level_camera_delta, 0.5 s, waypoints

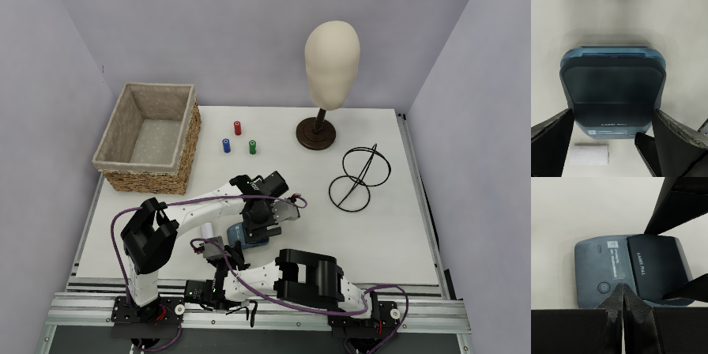R -82 933 320, 5 20 98, 89 -45 5, 0. L -33 927 364, 19 98 4, 21 0 -98, 69. Camera 991, 0 86 51, 100 0 0

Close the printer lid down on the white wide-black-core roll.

R504529495488500498500 L510478503501500493491
